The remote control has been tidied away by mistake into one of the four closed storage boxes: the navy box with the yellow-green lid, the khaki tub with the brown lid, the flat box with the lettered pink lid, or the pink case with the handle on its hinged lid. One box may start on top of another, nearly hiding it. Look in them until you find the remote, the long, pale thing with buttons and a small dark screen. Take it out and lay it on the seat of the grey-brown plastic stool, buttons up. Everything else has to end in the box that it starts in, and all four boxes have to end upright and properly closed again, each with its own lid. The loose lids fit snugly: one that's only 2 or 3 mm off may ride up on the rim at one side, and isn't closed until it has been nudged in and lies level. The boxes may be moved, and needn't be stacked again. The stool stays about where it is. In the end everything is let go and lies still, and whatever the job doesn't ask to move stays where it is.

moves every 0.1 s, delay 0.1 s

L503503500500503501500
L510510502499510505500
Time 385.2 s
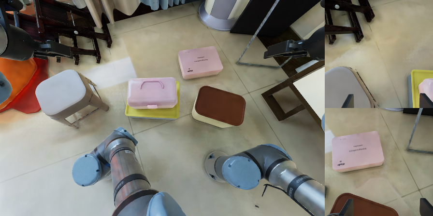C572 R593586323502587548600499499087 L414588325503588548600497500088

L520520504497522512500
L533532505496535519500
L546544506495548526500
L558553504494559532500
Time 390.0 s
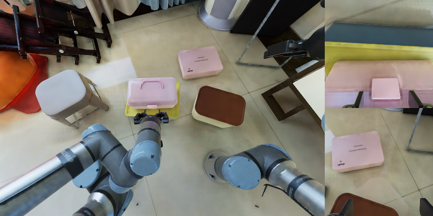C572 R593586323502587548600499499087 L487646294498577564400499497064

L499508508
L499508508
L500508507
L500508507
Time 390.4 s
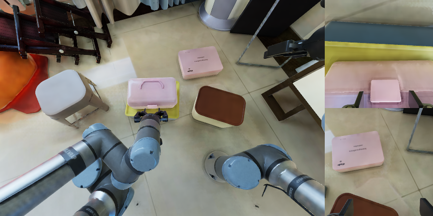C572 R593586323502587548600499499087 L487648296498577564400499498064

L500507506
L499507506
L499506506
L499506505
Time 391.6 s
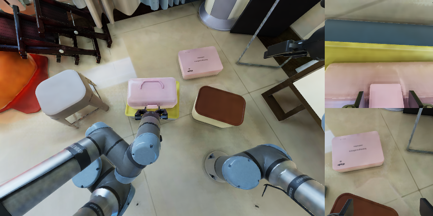C572 R593586323502587548600499499087 L487651299498577564400499498064

L500504503
L500504503
L500504502
L500503502
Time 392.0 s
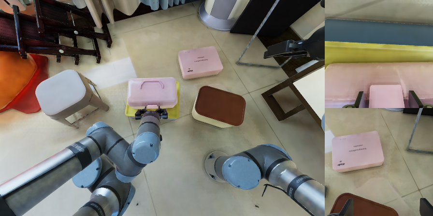C572 R593586323502587548600499499087 L487652300498577564400499498064

L500503502
L500502502
L500502502
hold
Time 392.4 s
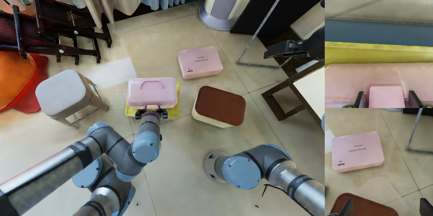C572 R593586323502587548600499499087 L487653300498577564400499498064

hold
hold
hold
L500500500500500500460
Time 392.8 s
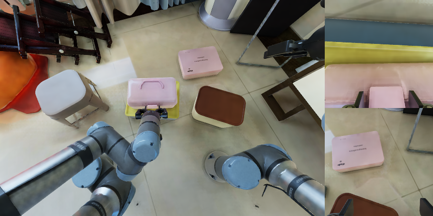C572 R593586323502587548600499499087 L487653301498577564400499498064

L500500500500500500460
L500500500500500500460
hold
L500500500500500500460
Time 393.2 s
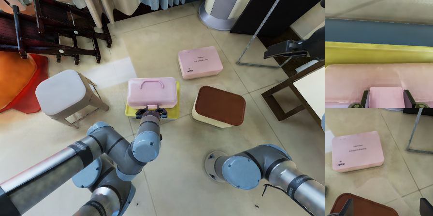C572 R593586323502587548600499499087 L487653301498577564400499498048

L500500500500500500460
L500500500500500500460
L500500500500500500460
hold
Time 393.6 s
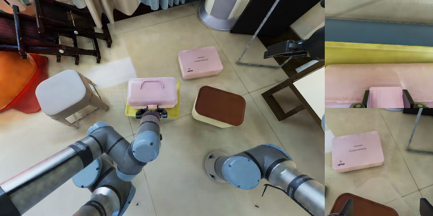C572 R593586323502587548600499499087 L487653301498577564400499498048

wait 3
L500494500496500500490
L500488500492500499490
L500485500490500499490
L500481501488500499490
L500479501486500499490
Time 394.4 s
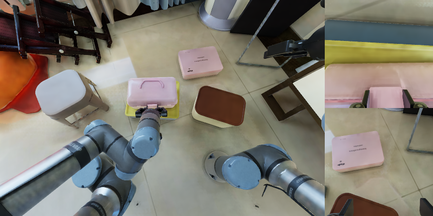C572 R593586323502587548600499499087 L487651301498581559400500498048

L500479501487500500490
L500478502486500500490
L500477502486500500490
L499479503487500500490
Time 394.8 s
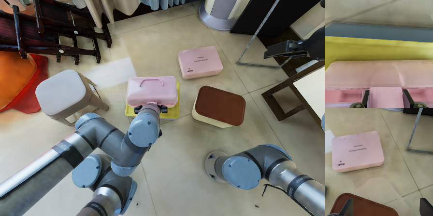C572 R593586323502587548600499499087 L487646301498587549400500498048

L499478504486500499490
L499478505485500499490
L500479505487500499490
L500479506486500499490
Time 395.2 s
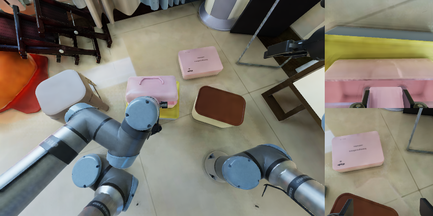C572 R593586323502587548600499499087 L487641302499592538400500498048

L500478507486500499490
L500480507487500500490
L500479508486500500490
L500479509485500500490
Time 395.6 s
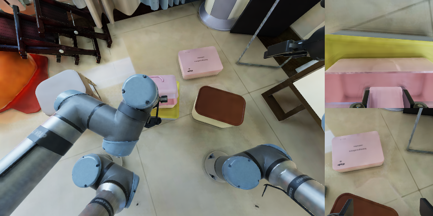C572 R593586323502587548600499499087 L487637304499596527400500498048

L500481508486500500490
L500480509486500499490
L499480510485500499490
L499482510486500499490
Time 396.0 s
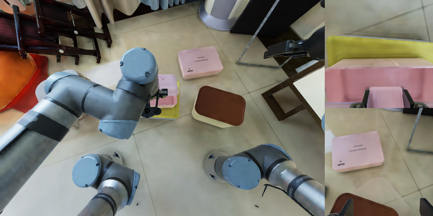C572 R593586323502587548600499499087 L487632306499599516400500498048

L500486508490500500490
L500490505494500500490
L500494503497500500490
L500497502
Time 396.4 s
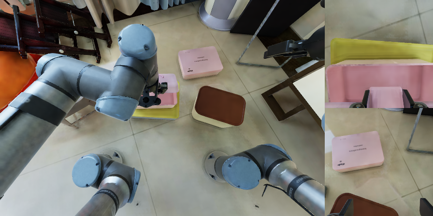C572 R593586323502587548600499499087 L487629307500600507400500498048

L500498501
hold
hold
hold
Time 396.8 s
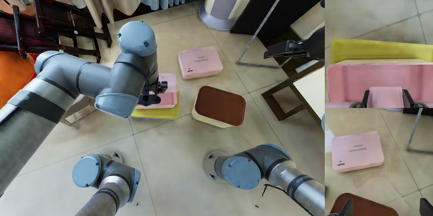C572 R593586323502587548600499499087 L487629308500600507400500498048

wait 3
L500505497504500500490
L500510494508500500490
L500514492511500500490
L500518490514500501490
L500520489515500501490
L500520489515500501490
